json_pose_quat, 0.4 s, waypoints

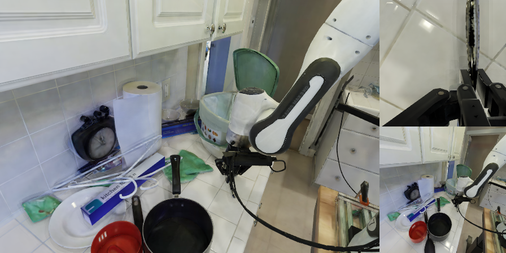R 447 -42 40, 1 1 -100, 81 59 2, 8. Camera 318 545 592, 40 -76 -51, -86 -50 7
{"arm": {"position": [0.447, -0.042, 0.040], "rotation": [0.004, 0.453, 0.891, 0.009], "gripper": 0.008}}

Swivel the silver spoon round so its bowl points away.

{"arm": {"position": [0.421, -0.054, 0.040], "rotation": [0.001, 0.199, 0.980, 0.003], "gripper": 0.000}}
